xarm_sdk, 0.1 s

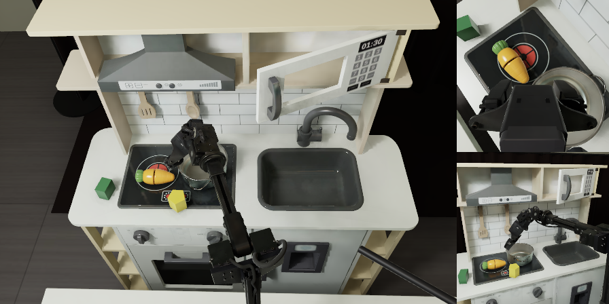R 360 150 104, 33 43 -84, 77 -64 -3, 51. Camera -200 12 830, 61 3 -79, -2 -100 -5
arm.set_servo_cartesian([359.9, 149.6, 104.4, -178.0, -32.6, 49.0])
arm.set_gripper_position(841)

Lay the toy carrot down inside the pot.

arm.set_servo_cartesian([360.7, 169.0, 98.1, -177.8, -33.6, 59.0])
arm.set_gripper_position(850)
